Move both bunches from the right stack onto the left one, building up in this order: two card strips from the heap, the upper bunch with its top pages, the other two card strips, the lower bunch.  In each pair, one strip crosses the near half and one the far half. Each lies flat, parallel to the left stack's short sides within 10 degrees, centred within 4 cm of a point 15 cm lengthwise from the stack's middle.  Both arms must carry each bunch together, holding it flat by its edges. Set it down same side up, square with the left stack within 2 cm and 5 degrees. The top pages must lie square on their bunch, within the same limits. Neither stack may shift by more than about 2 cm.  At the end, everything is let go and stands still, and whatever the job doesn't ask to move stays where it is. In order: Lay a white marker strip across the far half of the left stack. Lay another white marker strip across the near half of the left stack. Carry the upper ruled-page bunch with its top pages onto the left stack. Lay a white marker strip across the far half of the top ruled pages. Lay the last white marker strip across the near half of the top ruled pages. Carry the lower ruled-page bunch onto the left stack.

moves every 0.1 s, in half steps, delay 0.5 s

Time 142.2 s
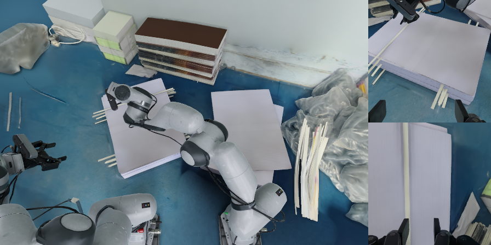C562 R419762438480582553471443577036e524691330 L367723336551569551571500430089e430646237

hold
hold
hold
hold
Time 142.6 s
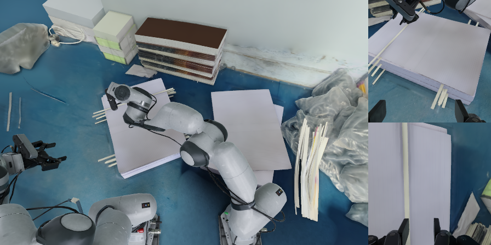C562 R418763438479582554471443577036e524692330 L367723336551569551571500430089e430646237

hold
R517502508500502498500e506494503
R560504534496508497500e521484509
R630508572493518495500e544468520
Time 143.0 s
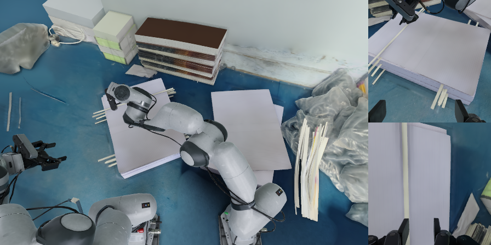C562 R418762438479582554471443576036e524692330 L367723336551569551571500430089e430646237

R721510614489528492500e575448530
R691504592493524493500e568448523
R761504599489532492500e594424523
R837504593483542494500e617400514
R773500559484534496500e594408503
R862498554482546498500e622392494
R754494516488532500500e587410485
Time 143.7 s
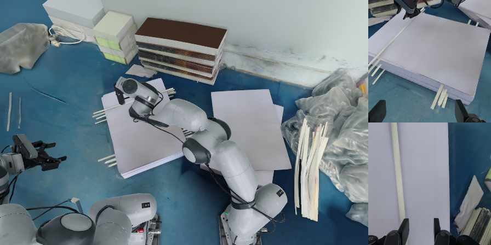C562 R439765452487584552478446581036e530690334 L367723336551569551571500430089e430646237

R855498501484548502500e613394473
R757496482490534503500e583412469
R877498457485554506500e615396455
R777494450489540507500e586414457
